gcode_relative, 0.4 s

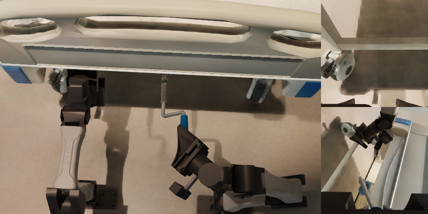R 142 -69 486, 65 71 -27, 0 35 94, 23. L 333 252 227, 74 2 -67, 0 -100 -2, 74. Camera -201 -25 1618, 34 2 -94, 5 -100 0

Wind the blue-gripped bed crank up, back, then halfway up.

T1 G91 G1 X-1.4 Y14.1 Z-106.5 A-4.4 B0.1 C0.1 S0.0
